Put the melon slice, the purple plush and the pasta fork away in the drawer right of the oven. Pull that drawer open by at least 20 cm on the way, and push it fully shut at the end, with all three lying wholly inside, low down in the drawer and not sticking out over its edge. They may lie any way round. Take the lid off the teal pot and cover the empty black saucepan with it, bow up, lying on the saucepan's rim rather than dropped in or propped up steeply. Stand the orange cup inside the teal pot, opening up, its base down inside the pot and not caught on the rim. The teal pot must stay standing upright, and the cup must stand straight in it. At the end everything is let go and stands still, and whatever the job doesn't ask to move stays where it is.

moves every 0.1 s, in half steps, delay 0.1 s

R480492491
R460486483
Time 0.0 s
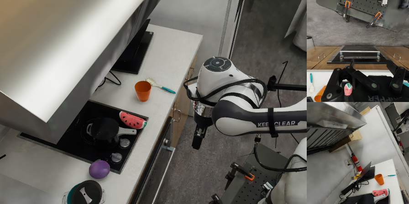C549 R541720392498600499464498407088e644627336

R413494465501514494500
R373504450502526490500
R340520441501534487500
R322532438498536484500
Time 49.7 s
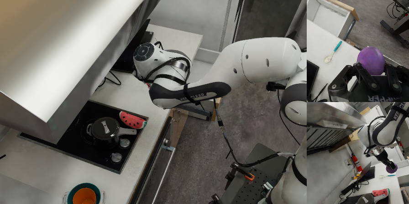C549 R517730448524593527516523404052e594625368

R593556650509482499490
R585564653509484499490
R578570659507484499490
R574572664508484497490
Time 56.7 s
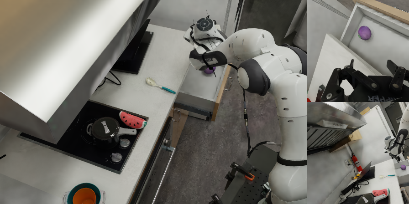C549 R560756545509589545515543411089e592656414

R400438342483526519500
R395454342483526519500
R392470341483526519500
R391480343483526519500
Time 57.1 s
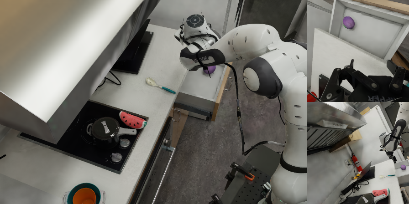C549 R545747523506593536498536407089e590643401

R389482346486524518500
R388480348486524518500
R390478351486524518500
R389478353486526518500
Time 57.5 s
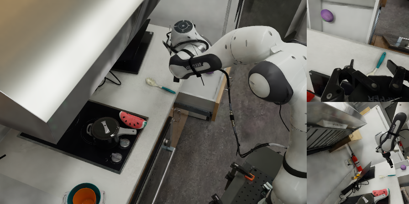C549 R528745499501596528482528406089e589637391

R388476355486526518500
R387476356486526518500
R387476356486524518500
R386476358486524518500
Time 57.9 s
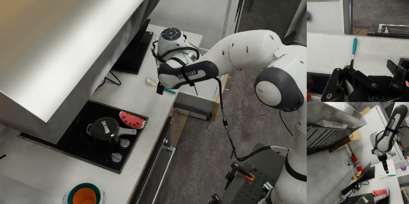C549 R511743476495598521466518408089e588633383

R388476364488524517500
R393478368488524517500
R405480386489520515500
R415482403490518513500
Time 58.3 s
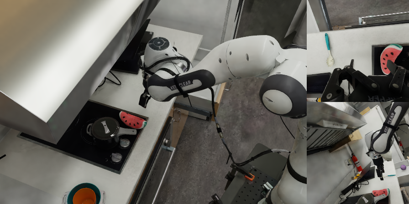C549 R494741454489598515453508412089e587630377

R432486430493514512500
R443490450495512511500
R458504476499506508500
R466516492499504506500
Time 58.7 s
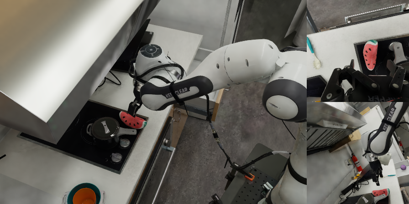C549 R486740442485598511446501416089e586630374

R473514502
R473510506
R472504510
R472500510
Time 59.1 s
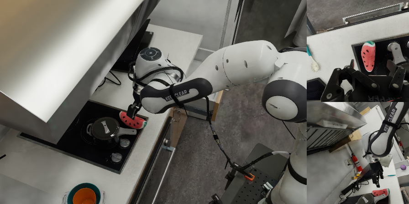C549 R486742441485598511444501417089e586630374

R475500509
R477498508
R483498508
R492498508
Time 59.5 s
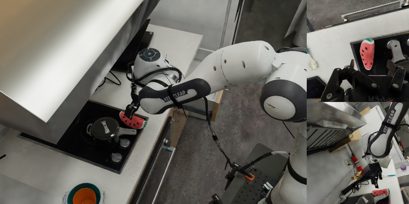C549 R483742441483598511445500417089e585631375

R498500506
hold
R504500500
R503498497
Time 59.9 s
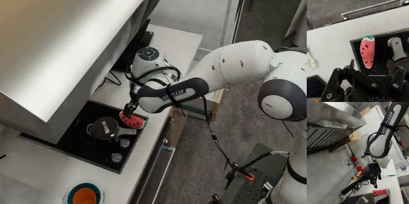C549 R482742442483598511445500417089e584631376

R503498497
R505498498
R505498498
R505498498
R505498498
R505498498
R504502502492494494485
R503506503481490490485
R497510507469486487488
R486518513460484483500
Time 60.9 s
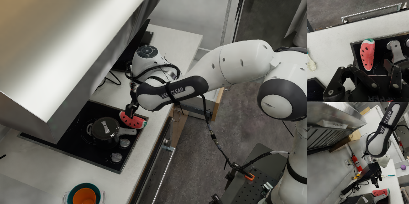C549 R484742441487599506446498416075e584632377

R478534517466486488500
R469550517475490494500
R467564510486494498500
R471568501491496501500
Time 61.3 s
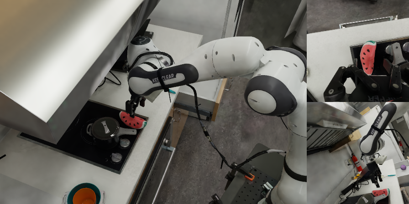C549 R484746443494599491450489414074e579637383

R476564494
R478560495
R478554500
R480550500
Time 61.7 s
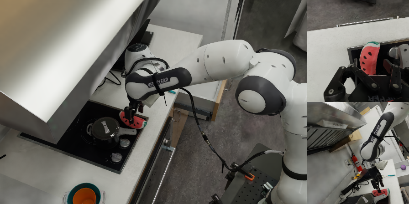C549 R483755442496599488451487414074e576641387

R482544501
R483538499
R485526500
R487518501
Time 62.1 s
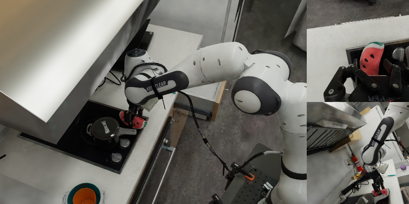C549 R482760441495599487451486414074e574643388

R488512502502500505460
R488508502502500505460
R491508501501500503460
R496506498502498501460
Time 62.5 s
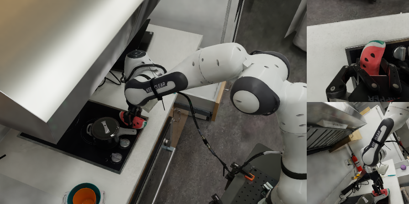C549 R480761442494599488451486414057e573644389

R498504499500500500460
R501506498500500500460
R503506499500500500460
R503506499500500500460
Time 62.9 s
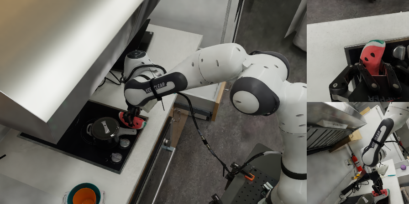C549 R480761442493599488452486414045e573644389

R503506499
R503506499
R503506499
R503504499
R503504499
R503504499
R503504499
R503504499
R503504499
R503504499
R503504499
R503504499
R503504499
R503504499
R503504499
R503504499
R503504499
R503484499
R503464499
R524454515
R544444530
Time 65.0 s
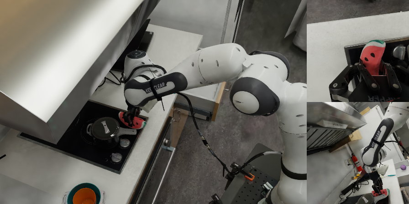C549 R480761442493599488452486414045e574644389

R586434558502498501490
R621428578502496501490
R649426589501494503490
R663426593503494503490
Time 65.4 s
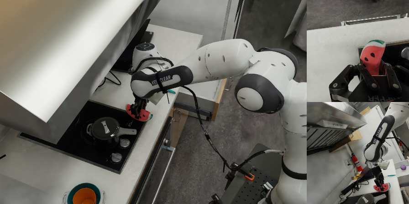C549 R489757452492599490453487413045e578641389

R664430589503494503490
R659434585503494503490
R655436581501494503490
R650438581501494503490
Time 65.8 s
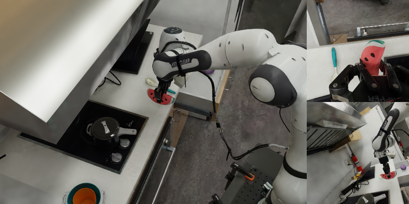C549 R513750469490599493455489411045e588636389

R649442585501494503490
R644446590501494503490
R639458596502492505490
R633466606502492505490
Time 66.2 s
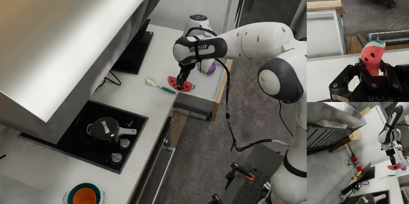C549 R536746485489599495457490410045e595634391

R621482619502492505490
R610500629500492504490
R590528640500492504490
R575550651500494504490
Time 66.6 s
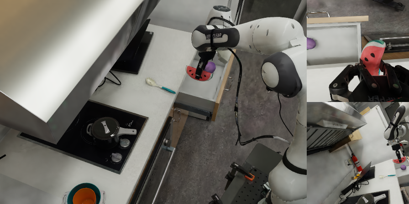C549 R557746501486599498460492409045e600637397

R556576654499494506490
R542590657499494506490
R532606650499492506490
R527616646499492506490
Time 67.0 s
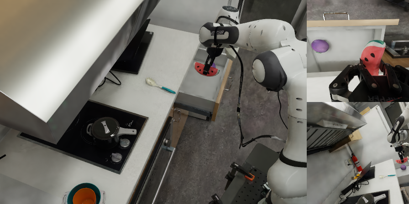C549 R568758521485599499463494407045e601650412

R517630623499494506490
R511638602499498506490
R502632572
R496620550
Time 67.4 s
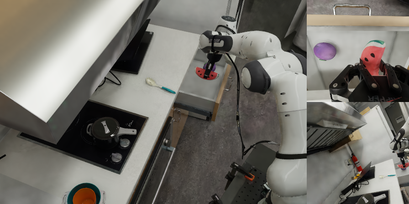C549 R572781535485599498465493406045e601672425

R492590540501500507490
R491564535502500505490
R494538534504502506490
R497522533504502506490
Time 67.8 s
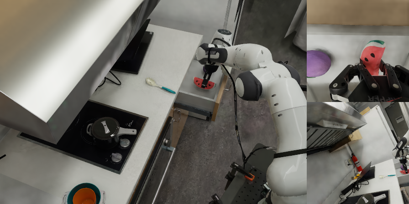C549 R572800536485599497466492406045e600687430

R498502530504502506490
R500496526502502505490
R500498520500502504527
R501496518500502504527
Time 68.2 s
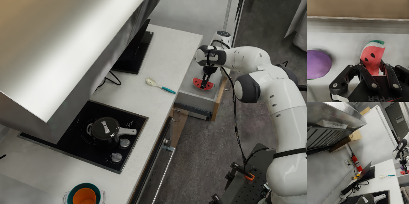C549 R571802538485599498466493406045e600691430

R502498516500502504527
R503494514500502504520
R502486516500502504512
R503482514
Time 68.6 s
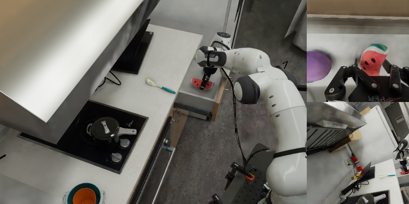C549 R571804539483599498466493406071e601693431

R501482507
R500490500
R497498497
R498502495
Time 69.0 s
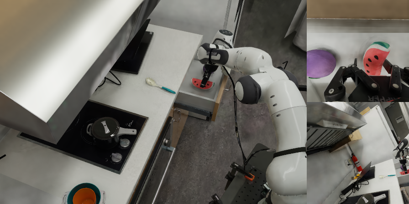C549 R572801541482598499465492407072e602694431

R501502494
R503502497
R503502497
hold
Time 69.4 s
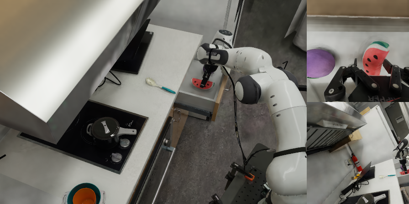C549 R571801541482598498466492406072e602694431

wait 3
R503472497
R505444498
R510394498
R513352495
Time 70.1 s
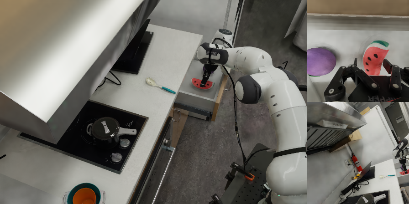C549 R571799541482598499466493406072e602692431

R513334486498504499478
R510332476499506497478
R481354446499510497480
R454378420499510497490
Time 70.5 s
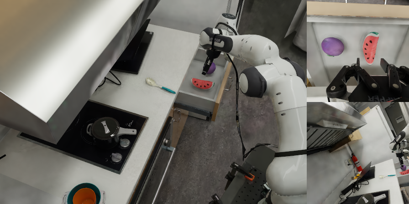C549 R571776543482598501466495406056e602679428

R418406387499510497500
R393426368502510496500
R385438356503512497500
R386444349504512495500
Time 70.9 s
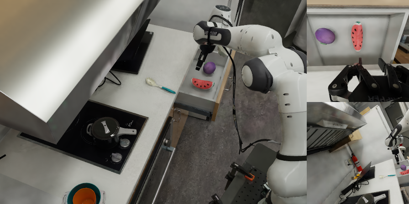C549 R557762532482598502464495407050e598663420

R392446350505512498500
R397444354505512498500
R407448367505512498500
R417450378505510498500
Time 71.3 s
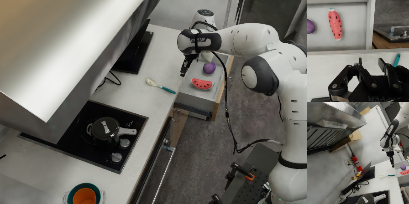C549 R537755513484599504461497408050e592649408

R434460400507510499500
R448468417506510501500
R466478438504510500500
R478484454504508502500
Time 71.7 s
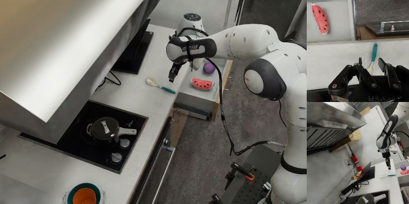C549 R524750499485599506459499409050e589642399

R490500472504506502500
R498516484504506502500
R504516491502506501500
R504510495502506501500
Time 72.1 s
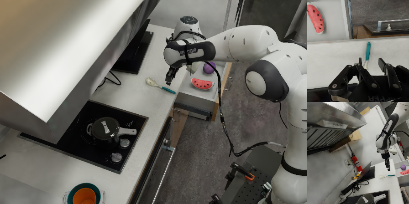C549 R521750495485599506458499409050e589640396

hold
R500500500504504502500
R500500500504504502500
R498520499504504502480
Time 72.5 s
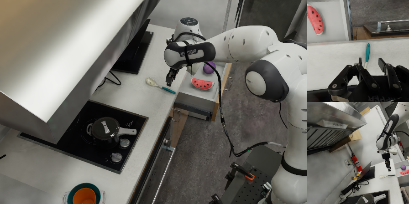C549 R522751494485599506457499410050e589640396

R497538497502504501480
R495558496502504501482
R493570497502502501492
R494564499
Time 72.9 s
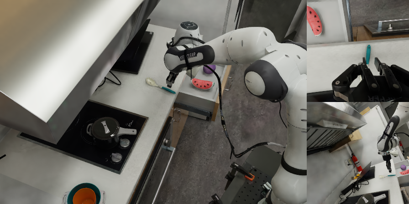C549 R522756494485599507456500410030e588641397

R493556501
R494540504
R494528504
R494516504
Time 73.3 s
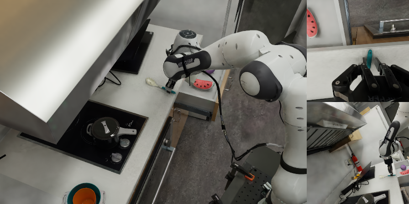C549 R521764493485599507456500410030e586644400

R494508504
R494502504
R496500505
R496500505500502500470
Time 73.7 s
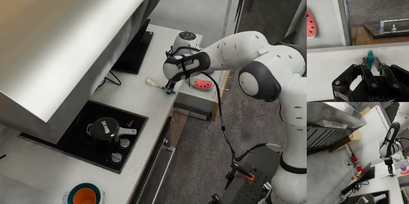C549 R521766493485599507456500410030e586645400

R497502503500502500470
R497502503500502500473
R497502503500500500482
R498500504500500500487
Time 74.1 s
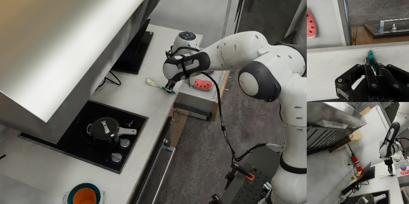C549 R521766493485599508456500410013e586645400

R498500504500500500487
R498502504500500500487
hold
hold
hold
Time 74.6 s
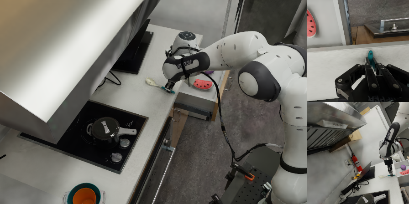C549 R521766494485599508456500410013e586645401

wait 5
R501478498
R501454498498498499490
R501430498499494497490
R504408495497492497490
R508396492497488497490
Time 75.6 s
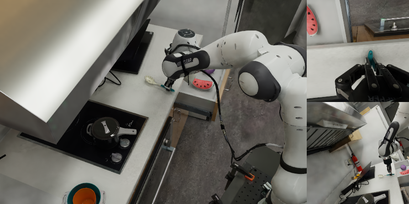C549 R520762495485599508456500410013e586645400

R509392489495486496490
R512394488496484494490
R512398488496484494490
R511402489495484496490
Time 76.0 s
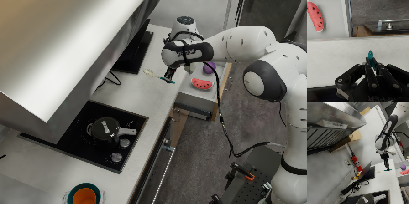C549 R519749495486599506460500409013e588641397

R511404489495482496490
R515404491495480496490
R518404494495480496490
R540422504496478494490
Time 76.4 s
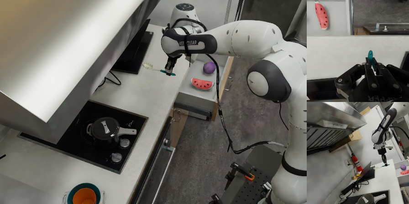C549 R519736495488599504465499406013e589639395

R557442513496476494490
R578480522496476494490
R587510526493476495490
R590530529493476495490
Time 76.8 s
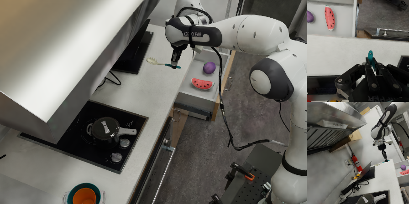C549 R526730498491600501473499404013e591638395

R587540530495478496490
R585544530495478496490
R583544531495478496490
R583544531495478496490
